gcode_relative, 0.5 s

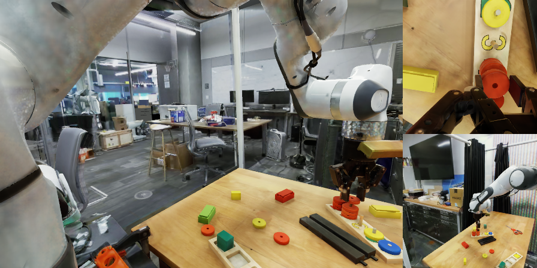R 688 -177 74, 0 0 -100, -76 65 0, 35. Camera 43 -293 366, 64 74 -20, 76 -65 -3

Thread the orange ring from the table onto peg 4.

G91 G1 X-0.5 Y-0.7 Z-2.3 A0.0 B0.0 C0.0 S0.5
